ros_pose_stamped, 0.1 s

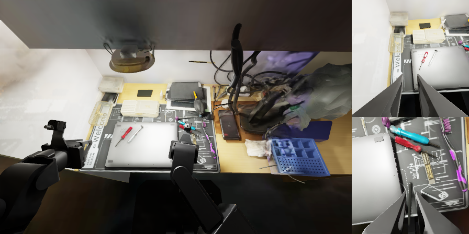R 375 -9 44, 33 -5 -94, -18 -98 -1, 20. L 363 329 166, 70 -3 -72, -7 -100 -2, 30. Base. Camera 219 26 594, 50 0 -87, 0 -100 1
right_pose: {position: {x: 0.3746, y: -0.0086, z: 0.0438}, orientation: {x: 0.982, y: -0.089, z: 0.169, w: 0.012}}
right_gripper: {position: 0.0198}
left_pose: {position: {x: 0.3631, y: 0.3294, z: 0.1661}, orientation: {x: 0.926, y: -0.036, z: 0.377, w: 0.002}}
left_gripper: {position: 0.0296}
base: {forward: 0.0000, left: 0.0000, turn_left: 0.000}

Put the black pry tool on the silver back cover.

right_pose: {position: {x: 0.3744, y: -0.0092, z: 0.0424}, orientation: {x: 0.982, y: -0.088, z: 0.168, w: 0.012}}
right_gripper: {position: 0.0199}
left_pose: {position: {x: 0.3593, y: 0.3340, z: 0.1678}, orientation: {x: 0.924, y: -0.026, z: 0.381, w: -0.001}}
